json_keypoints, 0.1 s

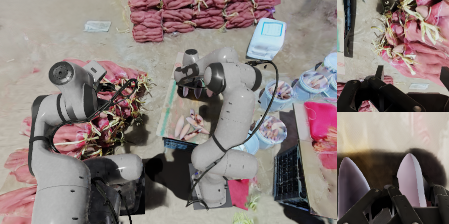R 595 -169 16, -9 3 -100, 34 94 -1, 42. L 346 278 428, 46 1 -89, 1 100 2, 89. Camera -167 7 1138, 47 -3 -88, -7 -100 0
{"right": {"points": [606.6, -172.7, 135.0, 584.8, -198.6, 15.8, 606.1, -140.4, 15.4]}, "left": {"points": [291.2, 276.6, 534.8, 346.4, 332.4, 429.0, 345.4, 223.6, 427.0]}}

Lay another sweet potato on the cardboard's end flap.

{"right": {"points": [608.8, -174.9, 129.0, 593.7, -181.8, 9.6, 601.3, -160.9, 9.5]}}
